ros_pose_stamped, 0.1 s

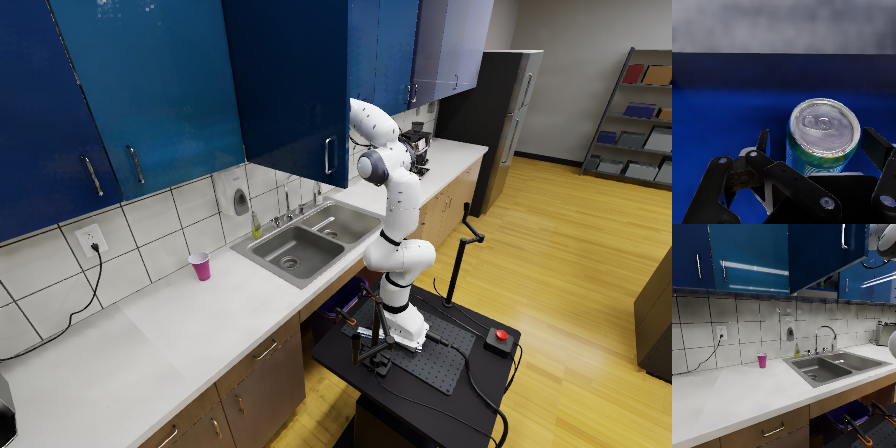R 708 -203 719, 84 2 -54, 3 -100 0, 87. Camera -358 853 977, 52 -69 -51, -80 -60 0
pose: {position: {x: 0.7085, y: -0.2033, z: 0.7188}, orientation: {x: -0.877, y: -0.012, z: -0.481, w: 0.006}}
gripper: {position: 0.0874}

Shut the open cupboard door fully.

pose: {position: {x: 0.7045, y: -0.2032, z: 0.7182}, orientation: {x: -0.878, y: -0.013, z: -0.479, w: 0.007}}
